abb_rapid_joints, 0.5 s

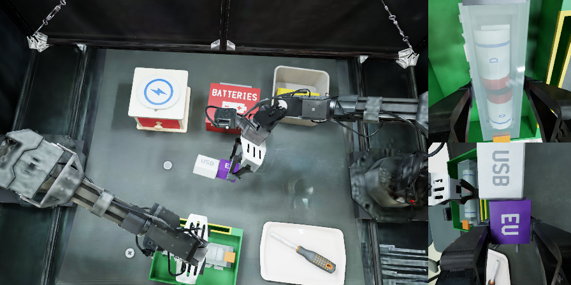R joints -18 7 24 53 49 -34, -2 -32 138, -49 48 -72, 79 -11 -61, 42. L joints -24 28 1 1 58 163, -194 42 37, -1 -4 -100, 99 -15 0, 56. Camera -182 12 923, 30 0 -95, 4 -100 1
T_ROB_R: MoveAbsJ [-17.7,6.6,24.3,53.1,49.4,-33.7], vmax, fine, tool0;
T_ROB_R: g_MoveTo 41.9;
T_ROB_L: MoveAbsJ [-24.0,27.5,0.6,1.3,58.1,162.8], vmax, fine, tool0;
T_ROB_L: g_MoveTo 56.3;

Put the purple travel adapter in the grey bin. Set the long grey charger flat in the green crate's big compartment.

T_ROB_R: MoveAbsJ [-17.4,5.6,23.5,53.8,49.4,-33.9], vmax, fine, tool0;
T_ROB_R: g_MoveTo 29.4;
T_ROB_L: MoveAbsJ [-23.8,26.6,0.4,1.2,57.9,163.0], vmax, fine, tool0;
T_ROB_L: g_MoveTo 71.3;
